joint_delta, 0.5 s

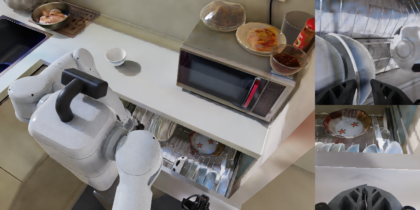R joints 11 71 -59 -114 33 -5 18, 116 -412 -95, 74 1 -67, 1 -100 0, 0. L joints 15 -74 53 -95 -157 -9 4, 234 -59 -193, 1 -56 -83, 1 -83 56, 16. Camera -205 -362 951, 52 28 -81, 47 -88 0

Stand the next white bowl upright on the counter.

L537471462540503505529501
